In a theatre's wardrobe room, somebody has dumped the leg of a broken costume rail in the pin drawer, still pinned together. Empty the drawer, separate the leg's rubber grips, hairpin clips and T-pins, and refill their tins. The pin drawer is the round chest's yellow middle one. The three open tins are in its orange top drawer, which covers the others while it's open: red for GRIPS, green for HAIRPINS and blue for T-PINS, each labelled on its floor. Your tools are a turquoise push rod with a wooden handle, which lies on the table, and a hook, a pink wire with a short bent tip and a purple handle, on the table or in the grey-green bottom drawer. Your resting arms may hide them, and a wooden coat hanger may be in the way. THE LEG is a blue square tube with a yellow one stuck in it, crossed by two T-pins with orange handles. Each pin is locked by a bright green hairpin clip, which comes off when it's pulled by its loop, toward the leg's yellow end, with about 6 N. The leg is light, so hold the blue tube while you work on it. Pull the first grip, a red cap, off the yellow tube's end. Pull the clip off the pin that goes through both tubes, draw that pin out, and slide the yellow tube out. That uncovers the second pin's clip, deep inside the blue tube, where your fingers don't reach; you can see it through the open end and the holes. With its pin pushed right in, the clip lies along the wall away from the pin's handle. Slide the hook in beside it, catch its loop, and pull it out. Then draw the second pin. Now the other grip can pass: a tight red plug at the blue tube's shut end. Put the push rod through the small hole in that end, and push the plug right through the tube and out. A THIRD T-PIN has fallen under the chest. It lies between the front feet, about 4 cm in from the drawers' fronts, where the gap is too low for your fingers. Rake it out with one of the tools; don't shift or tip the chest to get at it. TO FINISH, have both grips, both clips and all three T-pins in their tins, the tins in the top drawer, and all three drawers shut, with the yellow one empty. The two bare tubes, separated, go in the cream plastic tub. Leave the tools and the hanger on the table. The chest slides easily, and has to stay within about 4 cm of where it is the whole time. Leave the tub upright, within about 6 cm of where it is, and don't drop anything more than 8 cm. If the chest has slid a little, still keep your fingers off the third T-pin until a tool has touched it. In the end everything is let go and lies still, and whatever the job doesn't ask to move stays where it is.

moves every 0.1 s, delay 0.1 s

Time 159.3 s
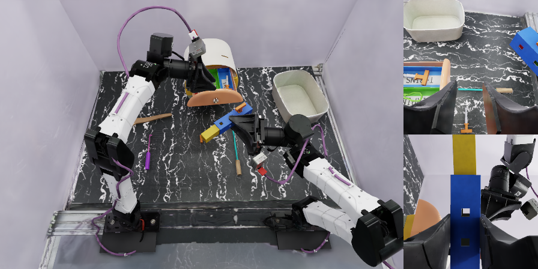C560 R513661352400497508502400498032 L504655385597525505508489401034

L483490458492486511505
L483489457493486512500
L481492456493485513506
L481494457493484514506
L480498458493484514500
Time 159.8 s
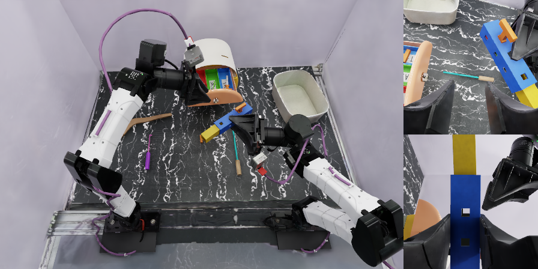C560 R513661352400497508502400498032 L499648369592536514521485403041

L479503458493483515505
L479506459494482516500
L479507462495481516500
L479510463496480516500
L478513464498479517500
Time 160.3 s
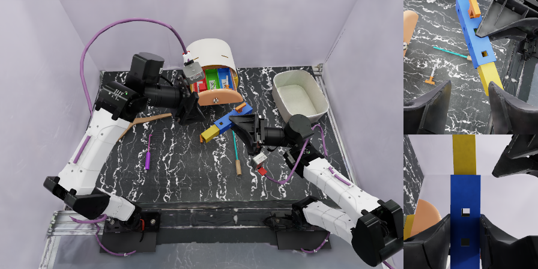C560 R513661352400497508502400498032 L494646350584550524535486407048

L479514471498480515500
L480515474500479515500
L481516481501478513500
L483517483501479513500
L485514488502481510500
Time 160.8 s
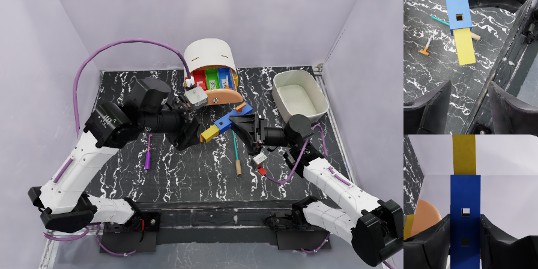C560 R513661352400497508502400498032 L489651335570563533548493412048

L491510501503483507500
L497510510503485505500
L502507514503487503500
L505506513502489502500
L508505512502491501500
